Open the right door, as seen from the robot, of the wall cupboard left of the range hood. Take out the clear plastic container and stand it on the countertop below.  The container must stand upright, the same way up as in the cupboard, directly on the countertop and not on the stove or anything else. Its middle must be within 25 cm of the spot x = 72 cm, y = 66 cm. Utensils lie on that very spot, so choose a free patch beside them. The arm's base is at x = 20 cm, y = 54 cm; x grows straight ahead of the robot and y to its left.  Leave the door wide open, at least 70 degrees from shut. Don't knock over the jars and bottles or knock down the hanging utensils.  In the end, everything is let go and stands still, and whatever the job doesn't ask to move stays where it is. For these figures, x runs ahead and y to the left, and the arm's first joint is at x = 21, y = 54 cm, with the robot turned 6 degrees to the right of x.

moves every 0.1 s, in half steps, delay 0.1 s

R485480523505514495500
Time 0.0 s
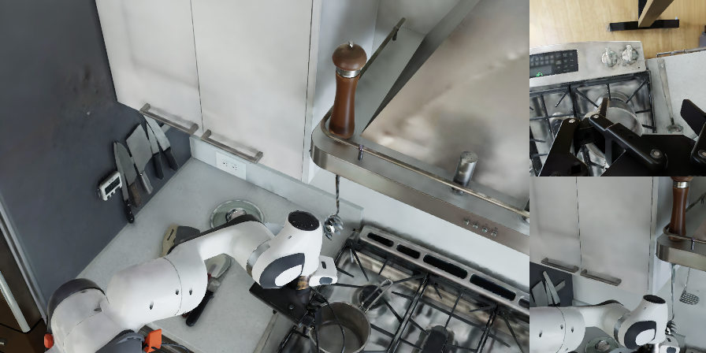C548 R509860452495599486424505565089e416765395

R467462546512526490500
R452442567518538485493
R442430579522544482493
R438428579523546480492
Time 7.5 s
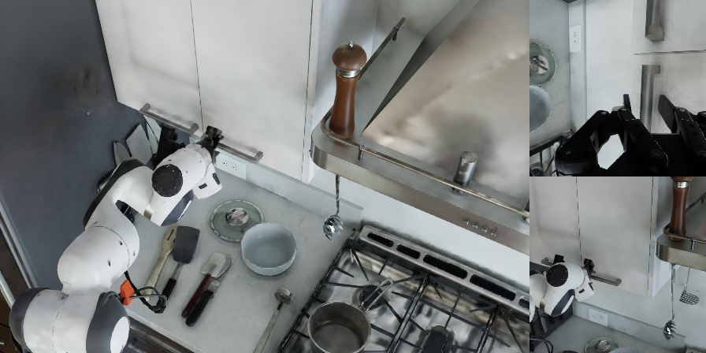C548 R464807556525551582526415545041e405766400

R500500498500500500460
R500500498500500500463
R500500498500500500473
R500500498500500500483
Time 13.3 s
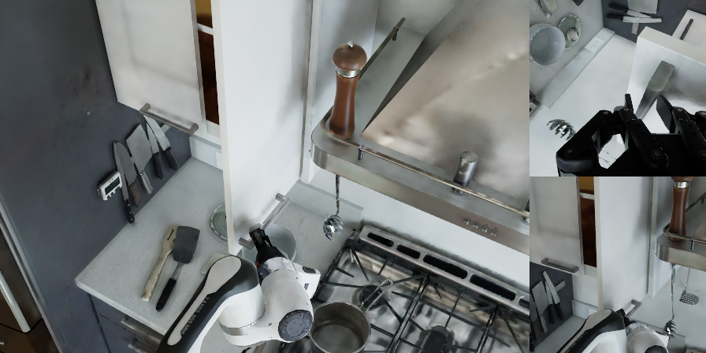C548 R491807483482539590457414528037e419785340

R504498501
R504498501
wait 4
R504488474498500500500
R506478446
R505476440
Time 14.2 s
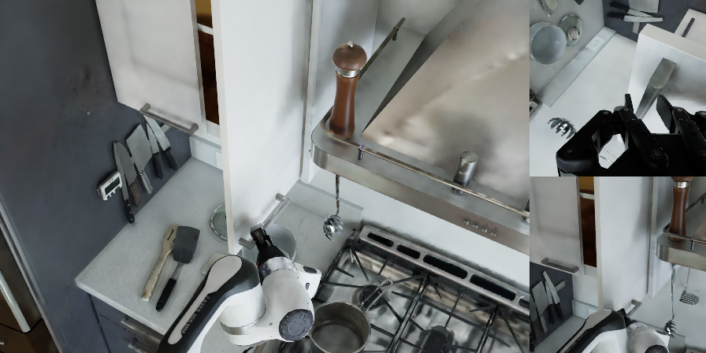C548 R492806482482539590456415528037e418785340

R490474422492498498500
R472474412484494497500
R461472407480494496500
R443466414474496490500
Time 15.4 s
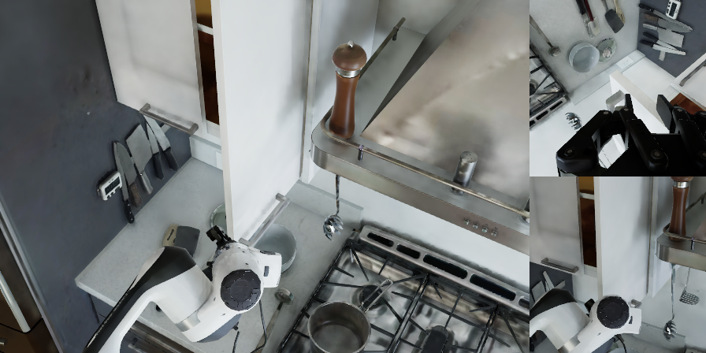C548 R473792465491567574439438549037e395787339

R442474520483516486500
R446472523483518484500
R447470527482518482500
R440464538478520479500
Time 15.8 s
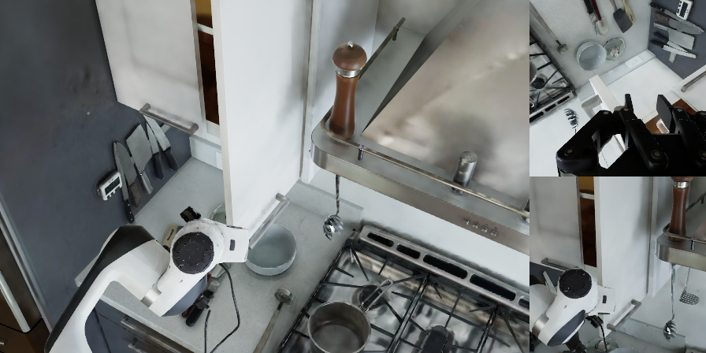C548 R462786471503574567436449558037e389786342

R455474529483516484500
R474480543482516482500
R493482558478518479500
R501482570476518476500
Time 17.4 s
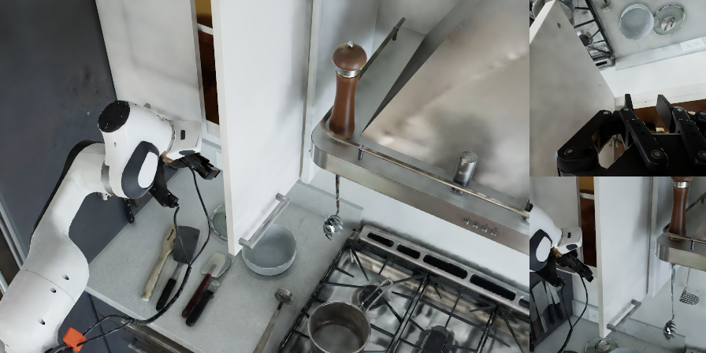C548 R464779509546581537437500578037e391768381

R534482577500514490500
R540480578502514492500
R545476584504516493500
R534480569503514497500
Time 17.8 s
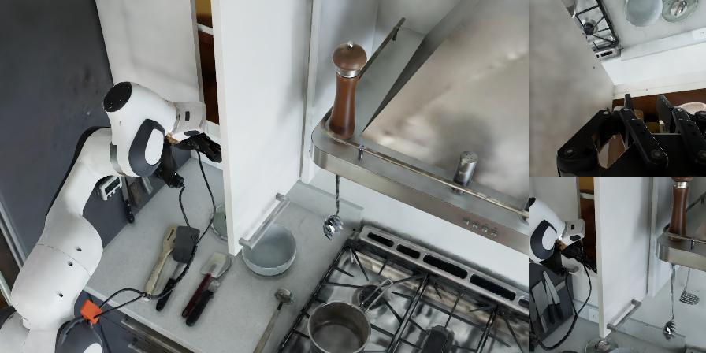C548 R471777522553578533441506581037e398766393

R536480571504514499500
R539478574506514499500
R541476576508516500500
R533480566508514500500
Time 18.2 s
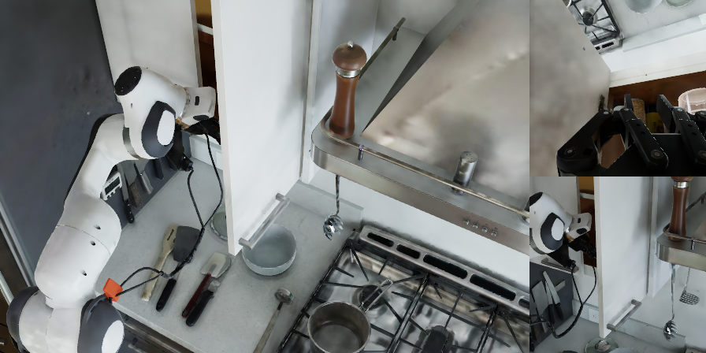C548 R478775532556576532446505584037e405766403

R528482561508512502500
R523482552506512501500
R516480547506510501500
R511482541506508501500
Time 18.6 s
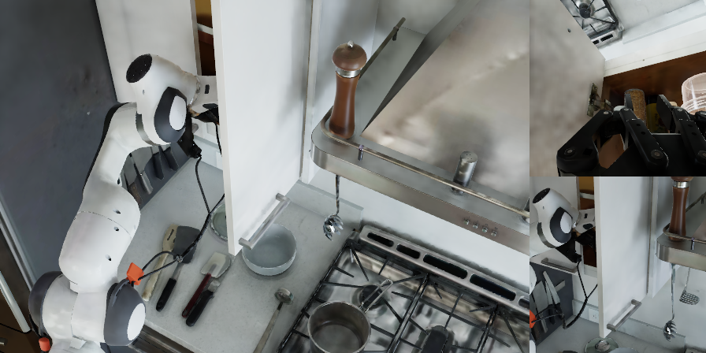C548 R483774540558575531450504586037e413767411

R507482534506508501500
R504484529504508501500
R499486524504506501500
R495486523503506503500
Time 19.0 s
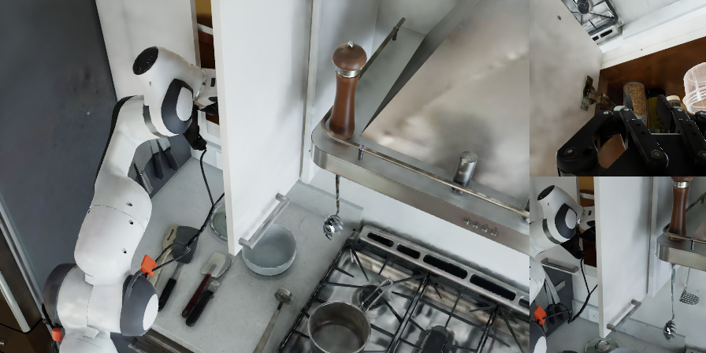C548 R486773544559575530452503588037e417769416

R495486523505504503500
R495486521506504501500
R492488517504504501500
R489490512
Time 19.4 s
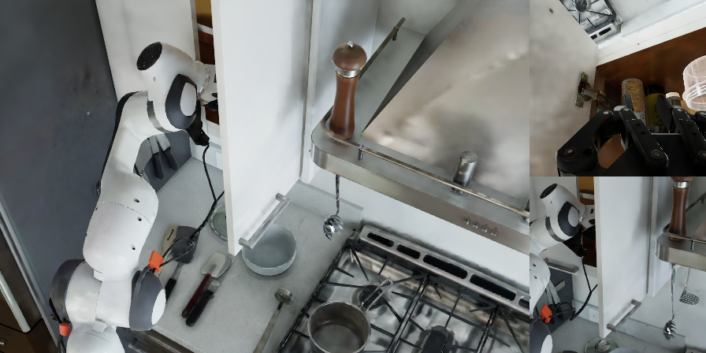C548 R488773546559575530453502588037e420770419

R484490507
R483488504
R483488502
R483488502
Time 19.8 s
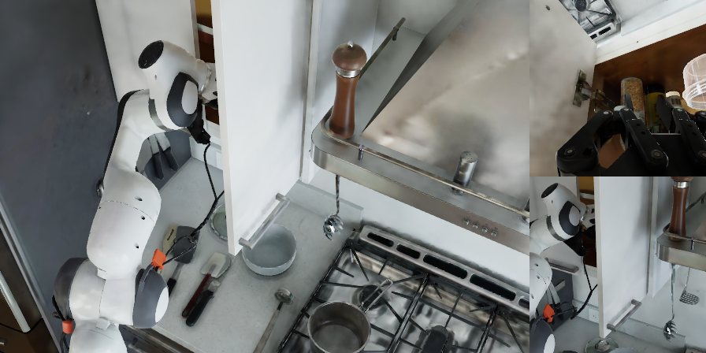C548 R488773547559575530453502588037e420771420

R485492501
R492496500
hold
hold
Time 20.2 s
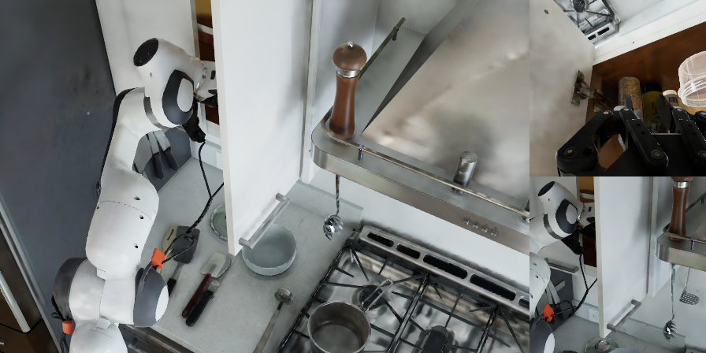C548 R486771547559575530454501589037e420771421

hold
hold
hold
hold
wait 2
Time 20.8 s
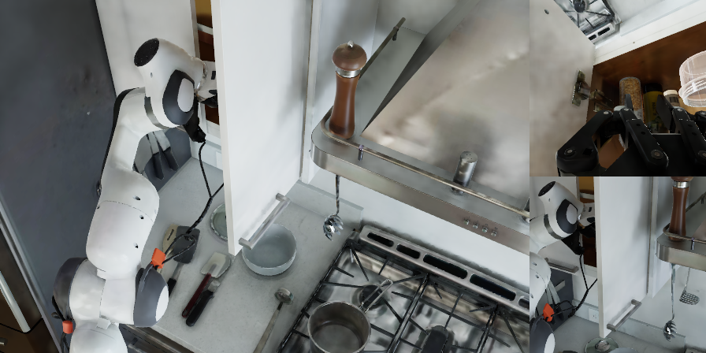C548 R486772547559575530454501589037e420771421

hold
R504506529503490495500
R510512559508480490500
R512514576509474488500
R518522588510470484500
R519522592510466482500
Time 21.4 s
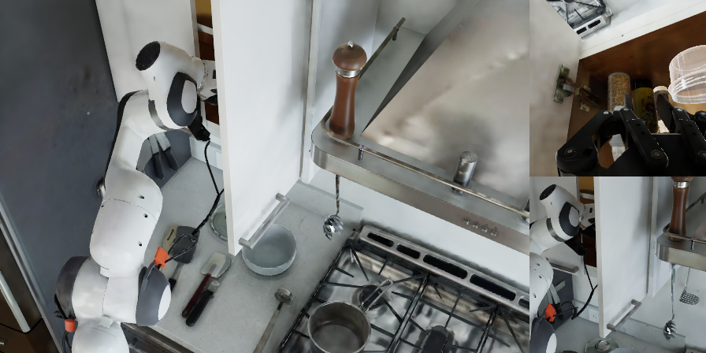C548 R487773556559571538447498585037e422772422

R518518588510468482500
R520522586508468481500
R520522588508468483500
R517522582507470485500
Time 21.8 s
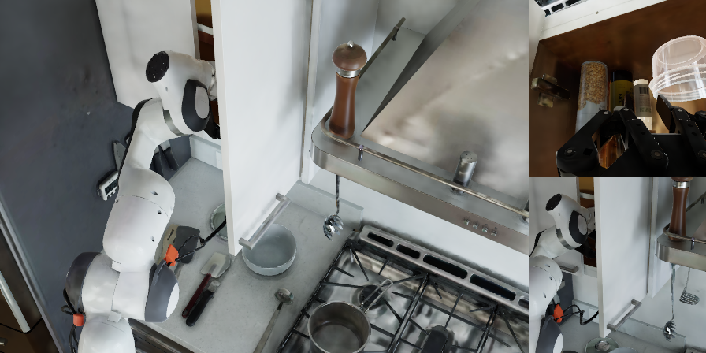C548 R490776569558564551435498576037e426774426

R522528566503476488500
R523530552500482492500
R524526540499486496500
R516512530501488496500
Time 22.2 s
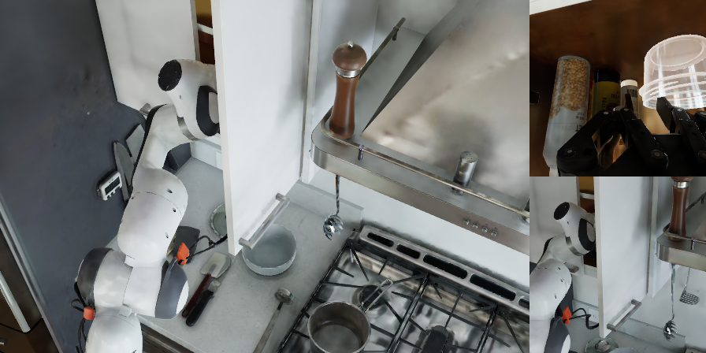C548 R493782576555563555430499571037e429777429

R512508527501490496500
R511506523500490498500
R509508523498492498500
R507508522498492498500
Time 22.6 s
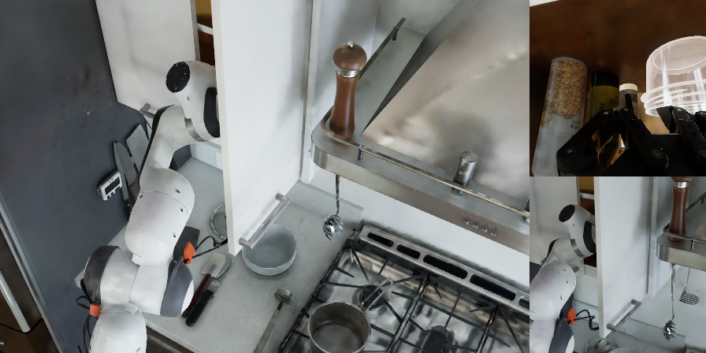C548 R495785579554563556428500570037e432779432

R507510524498492498500
R505510524498492498500
R503510523498492498500
R502508519498492498500
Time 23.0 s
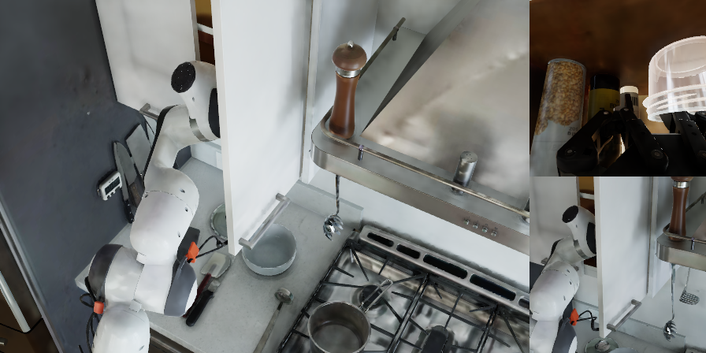C548 R497787580553564556428499569037e433780433

R499502516500492498500
R497498514500494498500
R495496513501494496500
R493496513501494496500
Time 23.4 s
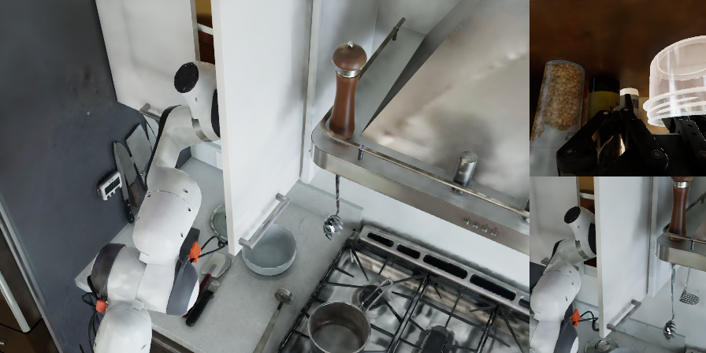C548 R497788581553564556428499569037e434781434

R494496511501494496500
R496496509500494498500
R501498506
R503498505
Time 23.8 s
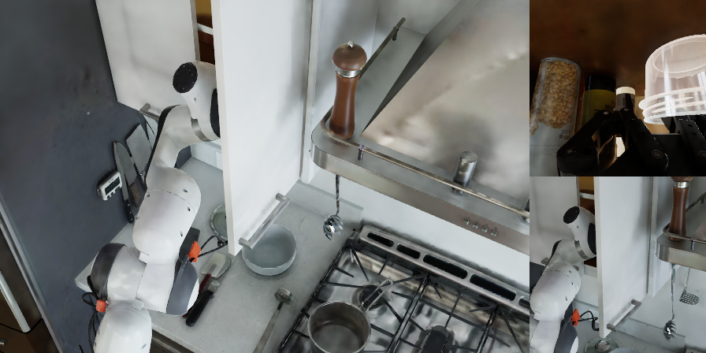C548 R496788582552564557426500567037e434781434

hold
hold
hold
hold
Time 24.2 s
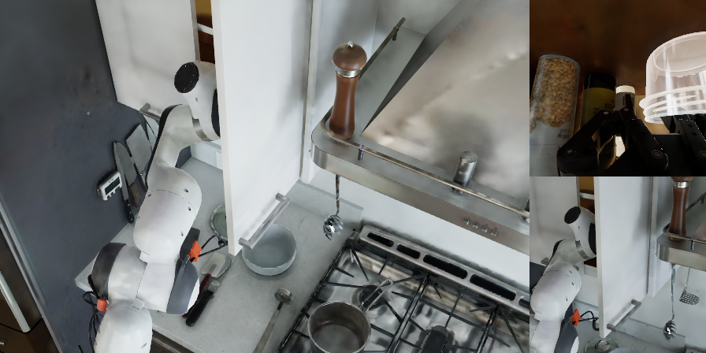C548 R497787583552563557425500567037e434781435

hold
hold
hold
R498502498500500500463
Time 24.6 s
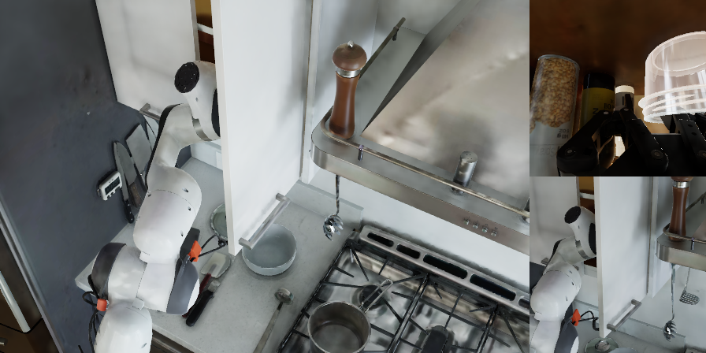C548 R497787583551563558425500567037e434781435

R498502498500500500463
R498502498500500500467
R500502498500500498477
R500502498500500498487
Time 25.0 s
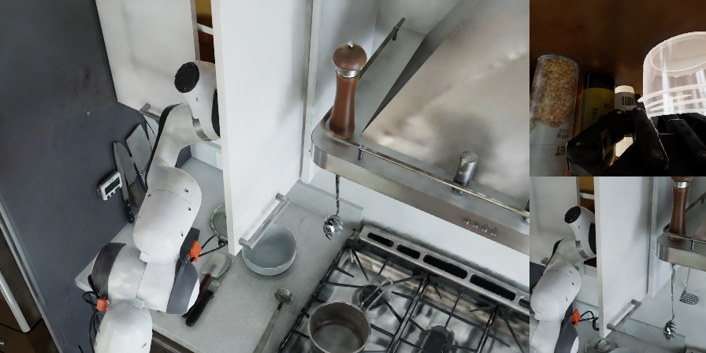C548 R497787583551563558425499566011e434781435

R501506494498502500490
R501508494498502500490
R501508494498502500490
R501508494
R501508494
R501508494
R501508494
R495492485
R489476475
R489476475
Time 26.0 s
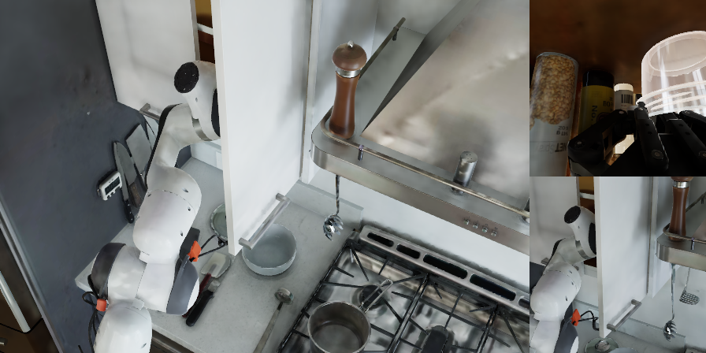C548 R496786583552563558425500566010e433781434

R491480477
R494484482
R495488485
R496490489
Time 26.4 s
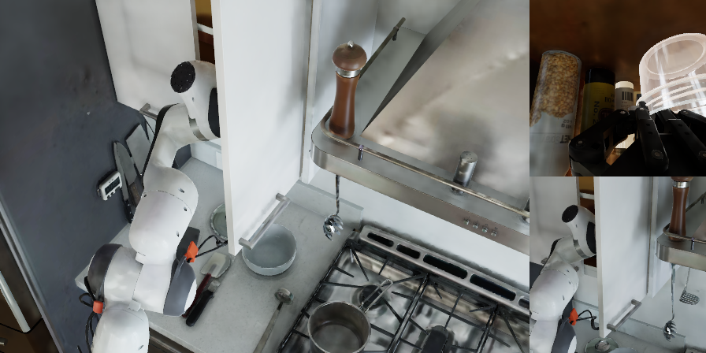C548 R495785581552562558425501566008e432780433

R498492489
R498492491
R497492493
R497492497
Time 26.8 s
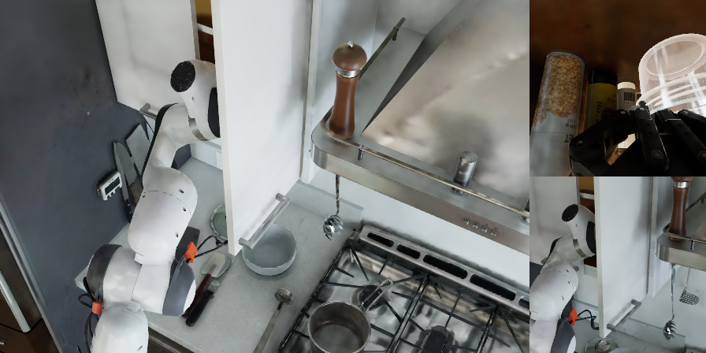C548 R496784580552563557426500567007e432779432

R496494499
R496498501
R497510503
R500522508
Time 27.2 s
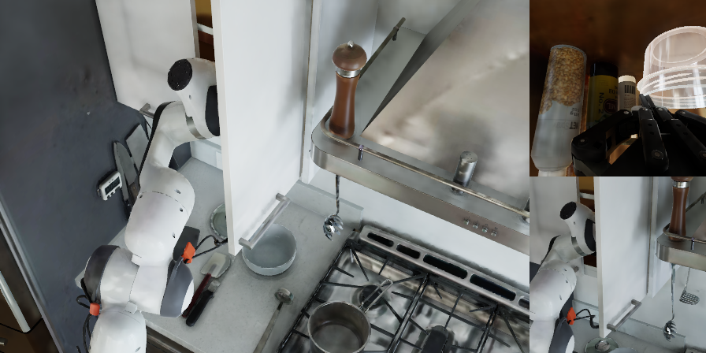C548 R495780579553562558426500567001e431778431

R502526509
R500522508
R500522510
R500522510
R499510504
R500498500
R500498500497498503536
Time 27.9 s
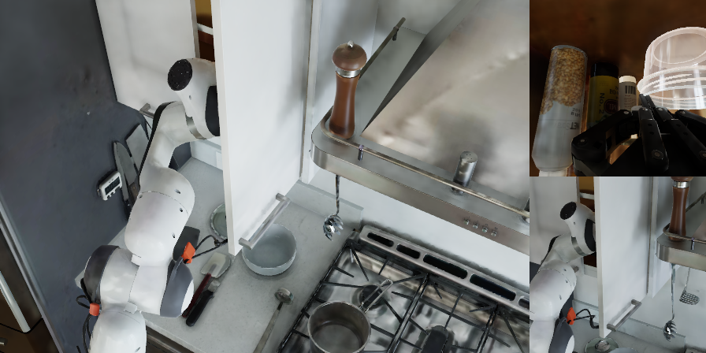C548 R495781579553562558426500567002e431778431

R500500500498498502536
R500496502498498502533
R499490506500498500523
R500486508502498500514
